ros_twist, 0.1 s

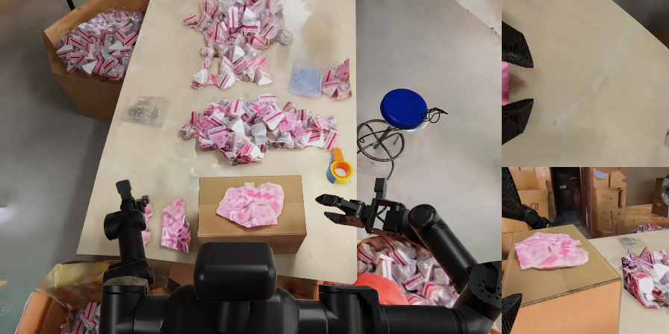R 369 -242 402, 31 83 -47, -17 -44 -88, 94. L 512 451 36, 56 18 -81, 31 -95 0, 41. Camera -37 -33 1547, 43 0 -90, 2 -100 1

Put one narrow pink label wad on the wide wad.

right_twist: {linear: {x: 0.000, y: 0.000, z: 0.000}, angular: {x: 0.00, y: 0.00, z: 0.00}}
right_gripper: {position: 0.094}
left_twist: {linear: {x: -0.044, y: -0.006, z: -0.040}, angular: {x: 0.02, y: 0.04, z: -0.02}}
left_gripper: {position: 0.040}
